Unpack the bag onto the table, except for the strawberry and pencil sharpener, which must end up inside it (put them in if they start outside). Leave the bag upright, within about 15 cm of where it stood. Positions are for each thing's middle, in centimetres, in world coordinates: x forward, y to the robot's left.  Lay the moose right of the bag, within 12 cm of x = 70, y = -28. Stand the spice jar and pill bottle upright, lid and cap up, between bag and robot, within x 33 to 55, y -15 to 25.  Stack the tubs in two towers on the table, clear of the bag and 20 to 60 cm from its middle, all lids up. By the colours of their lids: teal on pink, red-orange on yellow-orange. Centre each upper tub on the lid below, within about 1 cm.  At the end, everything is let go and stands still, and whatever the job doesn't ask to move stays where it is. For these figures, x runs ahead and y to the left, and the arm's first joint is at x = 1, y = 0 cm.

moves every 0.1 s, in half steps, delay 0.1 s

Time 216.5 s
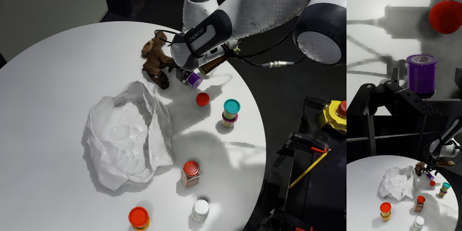C561 R516735418500600498424499435075e568589352

R488532521505498502500
R486520522505498502500
R484514521505498504500
R486514520
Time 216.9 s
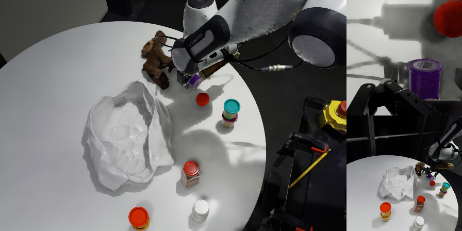C561 R516738418501600499425500434075e567592353

R486514520
R490514517504498502460
R494512513502498501460
R495508506502500501460
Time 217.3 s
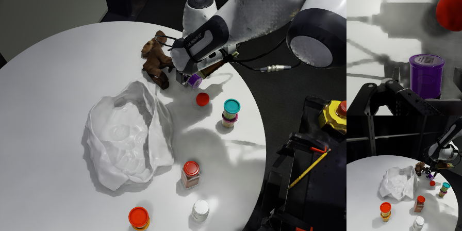C561 R515739420499600500425500434067e567593354

R497504503500500500460
R498498499500500500460
R501498498500500500460
R503498497500500500460
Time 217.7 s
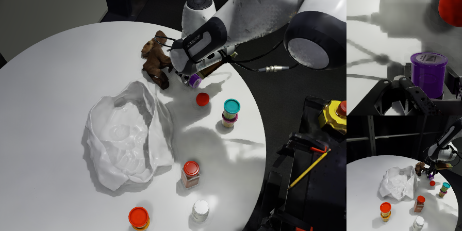C561 R514740421499600501425500434046e566594354

R503498497500500500460
R503498497
R503498497
R503498497
R503498497
R503476497
R503454497
R497428492500496500490
R495404487498494499490
